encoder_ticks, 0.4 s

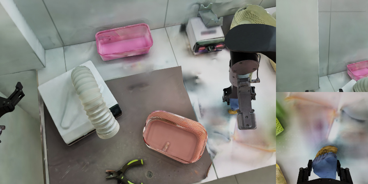R joints 108 47 -135 -98 -4 -27 72, 355 -322 47, -15 -28 -95, 26 91 -31, 53. L joints 5 13 -31 -125 -3 50 -45, 464 325 222, 92 -26 -28, -27 -96 2, 71. Camera 142 56 767, 40 -9 -91, -22 -98 0
3271,2584,511,937,2000,1744,2870,53,2101,2195,1695,627,2008,2615,1534,71

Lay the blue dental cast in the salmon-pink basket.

3363,2758,531,859,1965,1656,2805,48,2101,2195,1695,627,2008,2615,1534,71
